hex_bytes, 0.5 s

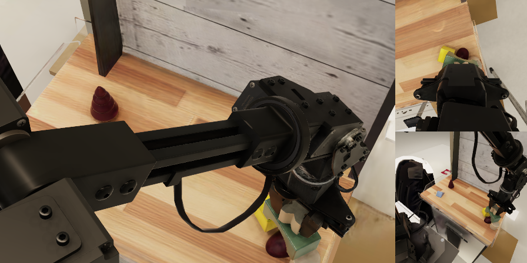R 96 519 228, 0 100 0, 72 0 -69, 24. Camera 601, 0 85 52, 100 0 0

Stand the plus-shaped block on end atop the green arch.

80980B75E7EF814801000
